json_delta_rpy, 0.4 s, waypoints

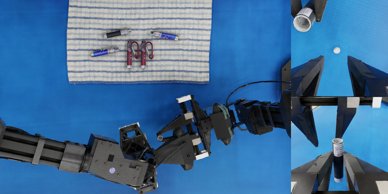R -118 -60 60, -28 96 -2, 96 28 0, 11. L -157 -2 44, 1 0 -100, -96 -28 -1, 28. Camera -20 -14 860, 0 -1 -100, -2 -100 1

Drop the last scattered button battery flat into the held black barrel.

{"right": {"position": {"x": 0.0, "y": -0.1, "z": -0.1}, "grip": 0.00}, "left": {"position": {"x": -0.5, "y": 2.8, "z": -22.7}, "rotation": {"roll": 0.9, "pitch": -0.2, "yaw": 0.0}}}
